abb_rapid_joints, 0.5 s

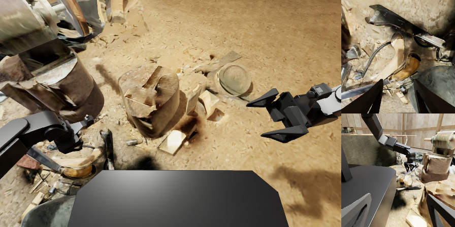R joints -33 60 55 -90 -20 67 -46, 401 -201 418, -16 99 -1, 99 16 0, 85. L joints 4 -48 -22 85 35 -36 -72, 409 390 185, -1 5 -100, -75 -66 -2, 47. Torso joints 328. Base. Camera 217 24 759, 50 0 -87, 0 -100 1
T_ROB_R: MoveAbsJ [-32.8,60.3,55.0,-90.4,-19.8,67.1,-46.2], vmax, fine, tool0;
T_ROB_R: g_MoveTo 84.8;
T_ROB_L: MoveAbsJ [4.0,-48.1,-21.8,85.2,34.7,-35.7,-72.2], vmax, fine, tool0;
T_ROB_L: g_MoveTo 46.6;
Set_torso [328.3];
Set_base [0.0,0.0,0.0];

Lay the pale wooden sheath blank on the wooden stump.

T_ROB_R: g_MoveTo 84.6;
T_ROB_L: MoveAbsJ [5.8,-44.4,-26.2,73.6,27.6,-36.7,-61.5], vmax, fine, tool0;
T_ROB_L: g_MoveTo 46.8;
Set_base [0.0,-0.2,0.0];
